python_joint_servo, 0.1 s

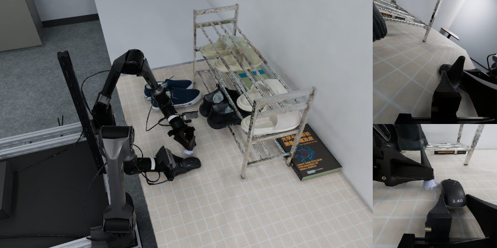R joints 72 119 -34 76 -64 -11, 271 -66 20, 92 2 -40, 3 -100 1, 51. L joints -20 118 -46 64 -63 -48, 325 3 55, 24 -92 -30, -83 -35 43, 35. Camera 81 -788 1037, 19 67 -72, 96 -28 0
right.servo_j([1.261, 2.070, -0.591, 1.328, -1.110, -0.195])
right.gripper.move(0.051)
left.servo_j([-0.355, 2.061, -0.806, 1.125, -1.096, -0.834])
left.gripper.move(0.035)

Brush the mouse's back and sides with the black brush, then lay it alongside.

right.gripper.move(0.011)
left.servo_j([-0.439, 1.944, -0.935, 1.360, -0.866, -1.112])
left.gripper.move(0.000)
